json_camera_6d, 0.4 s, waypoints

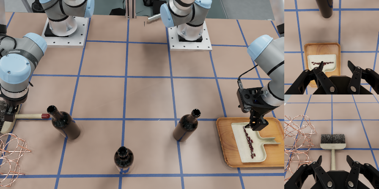R -520 56 752, -52 44 74, -1 -86 50, 87. L 413 92 751, -4 49 87, -1 -87 49, 87. Camera 801, 4 -49 -87
{"right": {"position": [-0.520, 0.056, 0.752], "rotation": [-0.855, -0.252, -0.453, -0.012, -0.864, 0.504], "gripper": 0.087}, "left": {"position": [0.413, 0.092, 0.751], "rotation": [-0.999, -0.008, -0.041, -0.014, -0.870, 0.494], "gripper": 0.087}}

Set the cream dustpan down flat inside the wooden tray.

{"done": true}
